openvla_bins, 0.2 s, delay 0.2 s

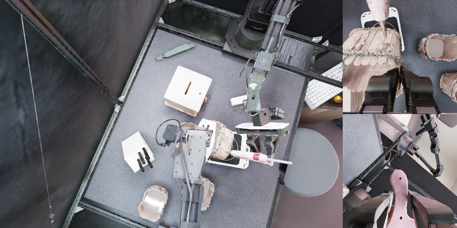R 285 138 645, 21 97 12, 60 -3 -80, 22. L 111 125 701, 22 30 93, -35 91 -21, 3. Camera 914, 0 -21 -98

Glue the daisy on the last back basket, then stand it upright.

125 128 130 128 128 128 0 128 128 128 128 128 128 0
